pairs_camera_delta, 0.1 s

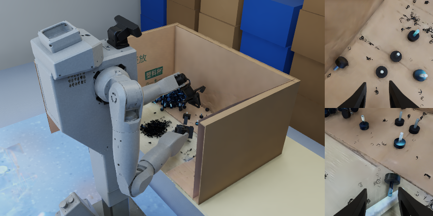R 148 133 2060, 24 -4 97, 96 17 -23, 39. L 232 -17 2188, 57 77 28, -33 53 -78, 29. Camera 1305, 0 -83 -56

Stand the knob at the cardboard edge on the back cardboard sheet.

R: position x=+15 y=+0 z=+25 rotation rx=+1.4 ry=-1.2 rz=-2.0 grip=+1 | L: position x=+0 y=+0 z=+0 grip=+1
